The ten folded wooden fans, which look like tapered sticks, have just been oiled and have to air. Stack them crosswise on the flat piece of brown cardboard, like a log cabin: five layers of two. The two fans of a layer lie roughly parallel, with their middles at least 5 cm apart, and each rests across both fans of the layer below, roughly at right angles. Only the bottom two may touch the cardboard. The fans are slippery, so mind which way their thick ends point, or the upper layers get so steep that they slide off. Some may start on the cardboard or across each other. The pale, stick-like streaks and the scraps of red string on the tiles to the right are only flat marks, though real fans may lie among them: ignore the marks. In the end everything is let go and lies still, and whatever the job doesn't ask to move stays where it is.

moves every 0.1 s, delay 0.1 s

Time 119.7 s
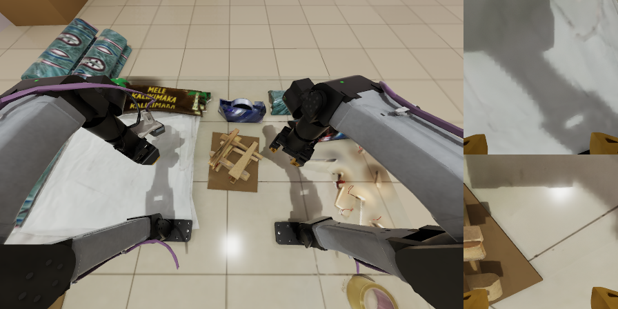C567 R546611295495600495579501439055 L429609296499600501585502447055

R574493488502488496500
R562494488501488496500
R539494488501488496500
R524494490501489497500
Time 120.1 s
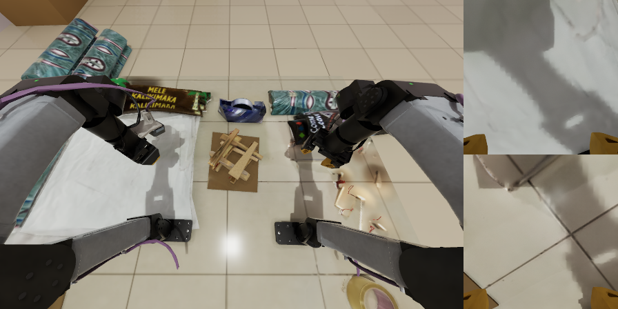C567 R569611294496600497580502440055 L429609296499600501585502447055

R512494491501491497500
R507494491501493497500
R505494492500495497500
R505494492501496497500
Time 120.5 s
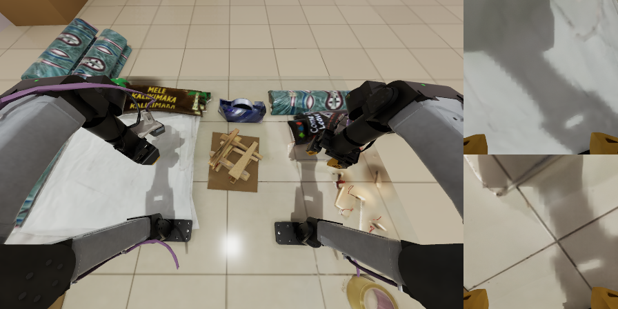C567 R572611294496600497583502445055 L429609296499600501585502447055

R505493492501497497500
R505493492501497497500
R505494493501498498500
R504496494
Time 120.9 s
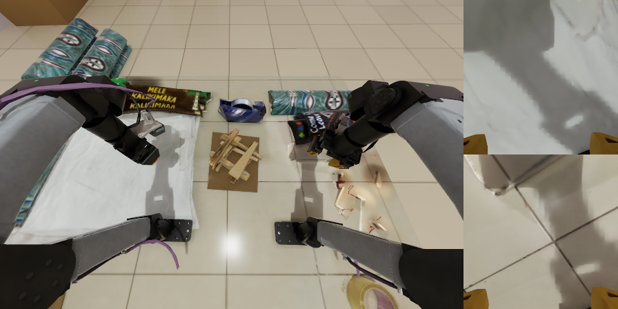C567 R573610293498600499585501447055 L429609296499600501585502447055

R502499496
R500501498
hold
hold
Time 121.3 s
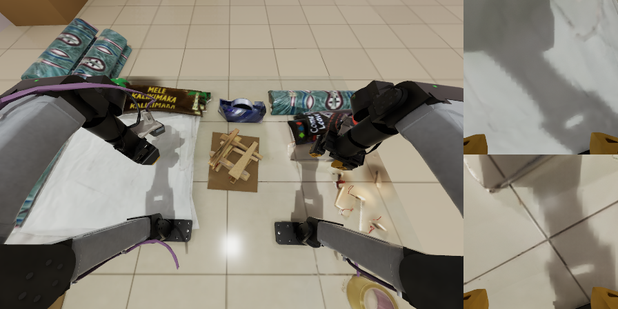C567 R574609292499600498585500448055 L429609296499600501585502447055

hold
hold
hold
hold
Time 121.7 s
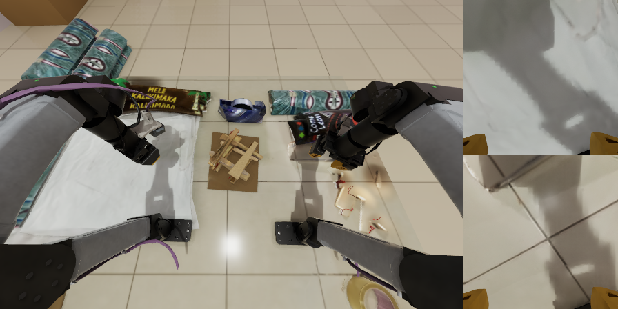C567 R574609292499600498585500448055 L429609296499600501585502447055

hold
hold
hold
hold
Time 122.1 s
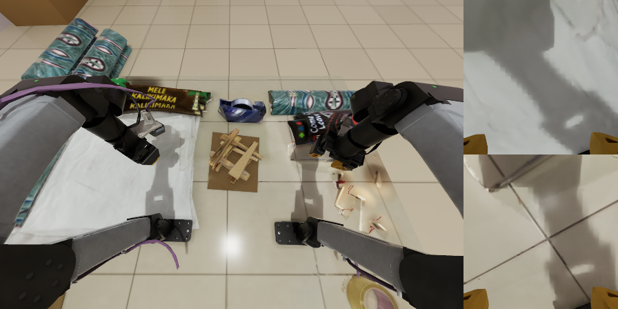C567 R574609292499600498585500448055 L429609296499600501585502447055

hold
hold
hold
hold
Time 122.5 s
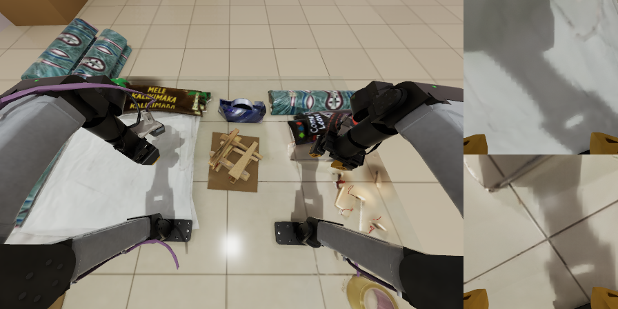C567 R574609292499600498585500448055 L429609296499600501585502447055

done
